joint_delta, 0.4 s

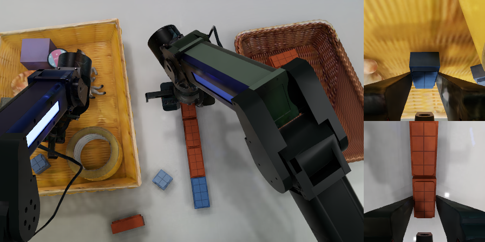R joints 17 157 111 -43 1 26, 446 -95 24, 0 -1 -100, 11 99 -1, 31. L joints -18 164 115 -42 -35 -94, 478 222 23, 12 56 -82, -98 22 1, 31. Camera 210 -22 802, 25 -6 -97, -24 -97 0

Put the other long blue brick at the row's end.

R500504495507500500469 L500500500500500500469
